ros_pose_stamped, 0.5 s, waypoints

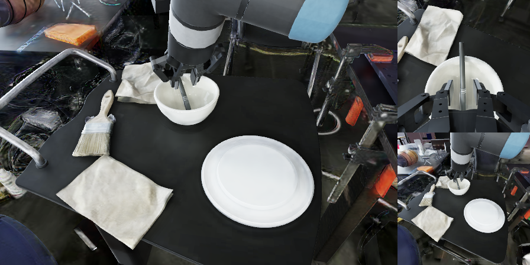R 544 4 92, 21 -44 -87, -90 -44 0, 31. Camera 457 457 393, 10 -71 -70, -99 -12 -1
pose: {position: {x: 0.5436, y: 0.0038, z: 0.0924}, orientation: {x: 0.820, y: -0.513, z: 0.213, w: 0.136}}
gripper: {position: 0.0309}

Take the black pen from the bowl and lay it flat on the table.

pose: {position: {x: 0.5527, y: -0.0125, z: 0.0655}, orientation: {x: 0.825, y: -0.506, z: 0.214, w: 0.133}}
gripper: {position: 0.0290}
